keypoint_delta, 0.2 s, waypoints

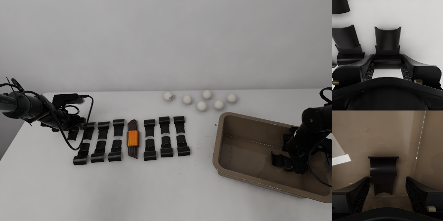R 383 563 280, 12 99 5, 27 -8 96, 63. L -364 571 424, -3 92 39, -100 0 -7, 42. Camera 586, -1 75 66, 100 2 0

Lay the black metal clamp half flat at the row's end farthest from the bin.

R502503496500498498500502489 L502501500502500496493501496
